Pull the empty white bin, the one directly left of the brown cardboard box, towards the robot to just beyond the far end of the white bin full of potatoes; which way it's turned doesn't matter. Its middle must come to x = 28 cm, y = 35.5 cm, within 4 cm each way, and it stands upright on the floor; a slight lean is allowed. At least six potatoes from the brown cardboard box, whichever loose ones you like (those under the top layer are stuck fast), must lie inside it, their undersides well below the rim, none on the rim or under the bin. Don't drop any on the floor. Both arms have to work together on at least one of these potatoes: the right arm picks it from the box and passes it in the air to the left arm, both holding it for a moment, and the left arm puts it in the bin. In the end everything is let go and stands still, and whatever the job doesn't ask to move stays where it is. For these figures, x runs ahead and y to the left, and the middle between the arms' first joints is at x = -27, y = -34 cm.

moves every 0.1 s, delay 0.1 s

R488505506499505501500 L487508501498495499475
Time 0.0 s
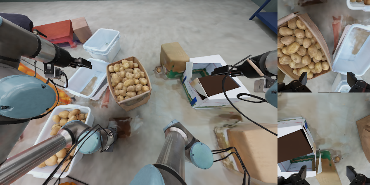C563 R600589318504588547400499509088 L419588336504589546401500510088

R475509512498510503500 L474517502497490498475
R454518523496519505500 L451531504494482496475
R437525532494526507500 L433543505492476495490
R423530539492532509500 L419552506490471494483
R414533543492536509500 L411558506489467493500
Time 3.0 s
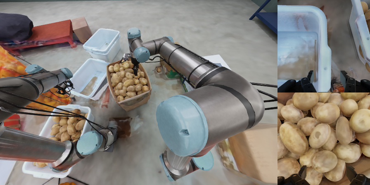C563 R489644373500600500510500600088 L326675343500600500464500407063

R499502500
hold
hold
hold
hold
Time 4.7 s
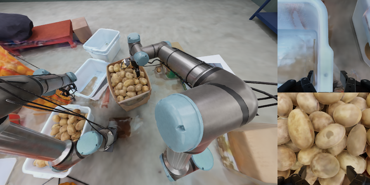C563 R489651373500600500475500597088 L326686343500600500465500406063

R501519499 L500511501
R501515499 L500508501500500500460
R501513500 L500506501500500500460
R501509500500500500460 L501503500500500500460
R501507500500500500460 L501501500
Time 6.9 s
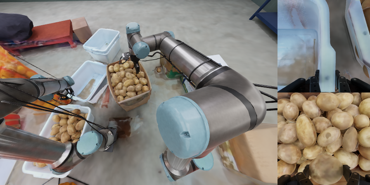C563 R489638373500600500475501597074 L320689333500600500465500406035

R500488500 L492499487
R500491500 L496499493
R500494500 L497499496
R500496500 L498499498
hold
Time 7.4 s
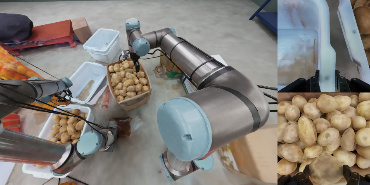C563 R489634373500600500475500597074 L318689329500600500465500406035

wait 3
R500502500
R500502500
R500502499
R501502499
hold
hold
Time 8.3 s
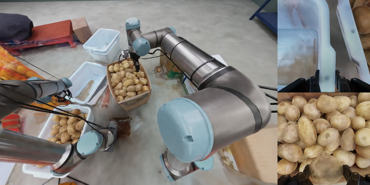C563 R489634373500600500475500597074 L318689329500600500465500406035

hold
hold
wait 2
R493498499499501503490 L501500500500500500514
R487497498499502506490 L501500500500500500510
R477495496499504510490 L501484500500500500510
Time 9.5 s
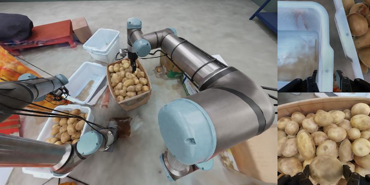C563 R479632371485599499481498598074 L318677329500600500465500406045

R457491493498509520490 L538398514500536500534
R456491493498509520490 L551402519500543500534
R456491492498508520490 L565414525501546494525
R456491492498508520490 L575425528501547488510
R456491492499508520490 L584439531502547479500
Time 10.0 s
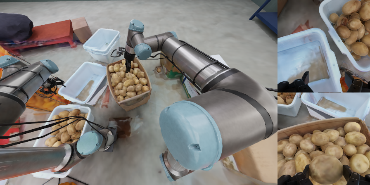C563 R467630369465594500491497599074 L330648334501600500435501424079

R456491492499508520490 L589449533503546473500
R456491492499508520490 L592457534506545468500
R456491492498508520490 L593461535508544465500
R457491492498508519490 L594464536511542463500
R458491492498508519490 L594465537514541462500
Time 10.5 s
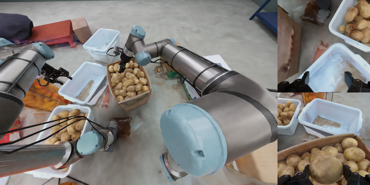C563 R454628367447585503500497600074 L356633344528596498411525463079

R462492492498507517490 L595464537516536462500
R466493493498506516490 L596464538516532461500
R472495494499505513490 L598463539512522460500
R476497495499504511490 L600462540508514460500
R483501496499503507490 L604466538503507459500
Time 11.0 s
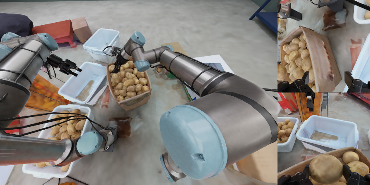C563 R443624365433574506508498600074 L385622355562578495422562501079

R489503498499502504490 L606471536500503459500
R493504498 L600483528498501465500
R496504499 L594493521498500472500
R498505499 L577504512498500481500
R498505500 L562510506498500489500
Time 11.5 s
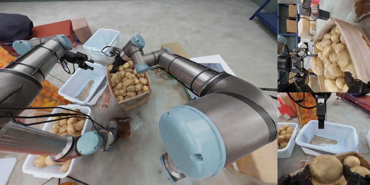C563 R440623365430571508510499600074 L415614364587549492451587505079

R499505500 L542509503499500494500
R499504500 L526506500500500497500
R500502500 L514504500
L507502499
L503501499
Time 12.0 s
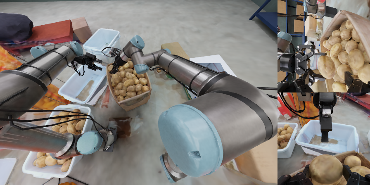C563 R439625365430571507510500600074 L428616366590543492458590504079

hold
hold
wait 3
L507505500
L514510500
L520514499
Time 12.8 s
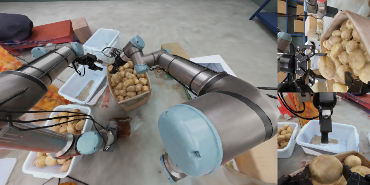C563 R439625364430571507510500600074 L429617365590542492458591504079

L518512499
L513508499
L508505500
L504502500
L502501500
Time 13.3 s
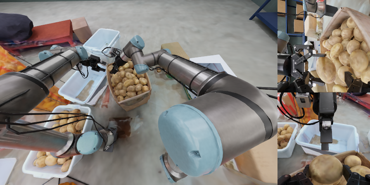C563 R440625365430571507510500600074 L433620365590542492458591504079

hold
hold
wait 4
L493497501
L487494502
L482492502
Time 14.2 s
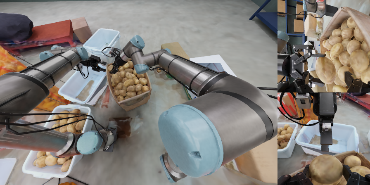C563 R440624365430571507510500600074 L433620365590542492458591504079

L478491503
L482493502
L487496501
L492498501
L496500501
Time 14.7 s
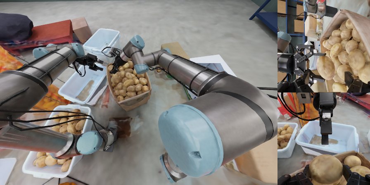C563 R440624365430571507510500600074 L429617366590542492458591504079

L497500501
hold
hold
hold
hold
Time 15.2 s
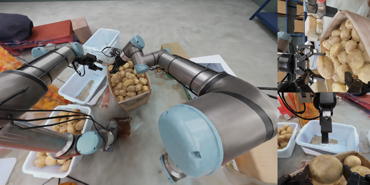C563 R440624365430571507510500600074 L428617366590542492458591504079

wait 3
L509504499
L516508499
L523511498
L521508498
L516506498
L510503499
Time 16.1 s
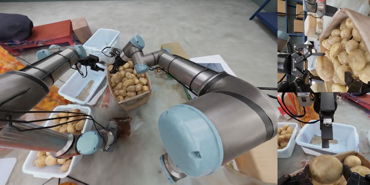C563 R440624365430571507510500600074 L431620366590542492458591504079

L506501499
L503500499
L502499499
hold
hold
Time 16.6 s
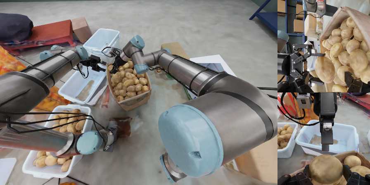C563 R440624365430571507510500600074 L433620365590542492458591504079

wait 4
L493497501
L487495501
L482492502
L479492502
L483494502
L488496502
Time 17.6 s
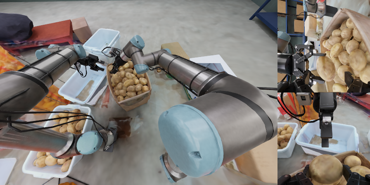C563 R440624365430571507510500600074 L430618365590542492458591504079

L493498501
L496500501
L497500501
L498501501
hold
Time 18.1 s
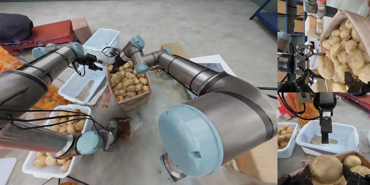C563 R440624365430571507510500600074 L428617366590542492458591504079

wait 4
R499500500500505500490 L506502500500506500500
R499500500500510500490 L511504501500511501500
R499500500500515500490 L516506502499516501500
R499499500500519500490 L519508502499519501500
R500497500500521501490 L520508502499521501500
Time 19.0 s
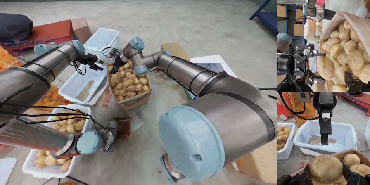C563 R439625365431571511516500599074 L429618366589543485458590507079

R500497500500522501490 L521509502500522501500
R500497500500517501490 L520509500500517501500
R500497500500511501490 L519508498500512501500
R500497500500506500490 L519508496500507500500
R500497500501503500490 L518508495500504500500
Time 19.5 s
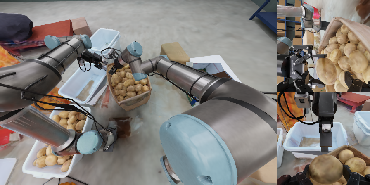C563 R439625365434571524535501594074 L435621367584544469459590515079

R500497499 L518509494
R500497499 L518509493
R500498499 L518508493
L518507492
L514505494500500500460
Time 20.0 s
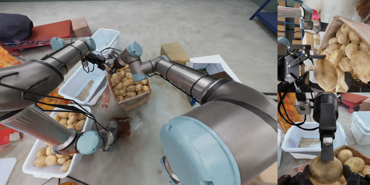C563 R439625365434571526537500593074 L440624365584544467459590516079

L509503496500500500460
L506501497500500500460
L503500498
L502499499500500500460
L501500499500500500460
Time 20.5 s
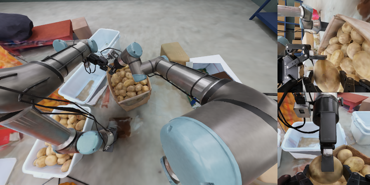C563 R440625365435571526537500593074 L443625364584544467459590516059

L501500499500500500460
L501500499500500500460
hold
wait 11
R499498500500500501514
R499498500500500501513
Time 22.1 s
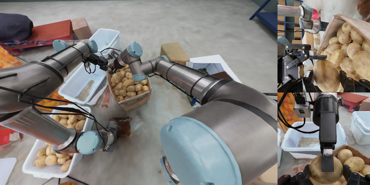C563 R440625365435571526537500593074 L443625364584544467459590515059

R507490497500500501513
R514482494500500501513
R531468489500500500511 L489500499
R545458484 L477500499
R559452481 L452500499502500504490
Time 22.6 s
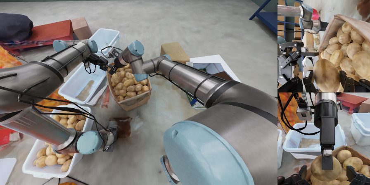C563 R443621363434570526536500593087 L442625364584544467459590516059

R569450478 L431501500503500508490
R578455477 L413501500505500515490
R584460477 L400501500507500520490
R589469477 L393501500509500523490
R592476478 L389501500509499525490
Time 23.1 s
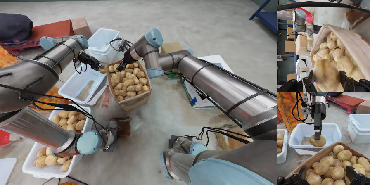C563 R463606357434571526536500593087 L422626364578554469450584519059

R593481479 L387503500510499526490
R594484479 L386505500510499527490
R595486480 L386511500510499527490
R595487480 L387516500510499527490
R595487480 L389525500510499527490
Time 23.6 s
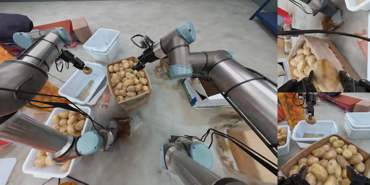C563 R491600351434571526536500593087 L389627364561575476430566527059

R595487479 L391532500510499527490
R595487479 L395543500510500527490
R595487479 L399552500510500527490
R595487479 L408565500510500527490
R595485480 L415574500510499527490
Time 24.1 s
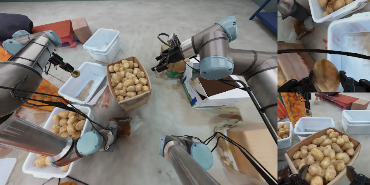C563 R520596345434571526536500593087 L357638365538591485414540532059

R595485480 L426583500510499527490
R595485480 L434590499510499527490
R590486480 L443595499509499525490
R584487481 L448599499508499522490
R570489484 L453601498506500515490
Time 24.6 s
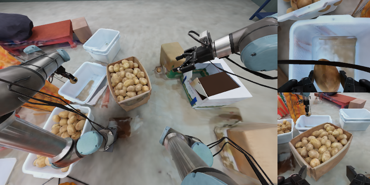C563 R548592339434571526536500593087 L335663365511599495407512535059

R558491487 L456602498504500510490
R540495492 L461604497502500505490
R526498495 L465606497
R515500498 L473606497
R508501499 L480606498
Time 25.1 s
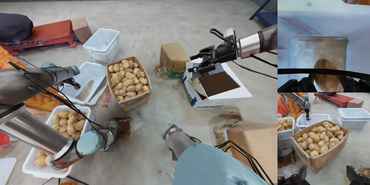C563 R564589336434571526536499593087 L322694365500600500406500535059

R505502500 L487597498
R503502500 L493588498
R502502500 L496571499
R501502501 L498556499
L499537499
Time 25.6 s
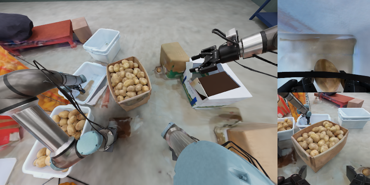C563 R565589335434571526536500593087 L318721365500600500406500535059

L499523500
L499512500
L499506500
L499502500
hold
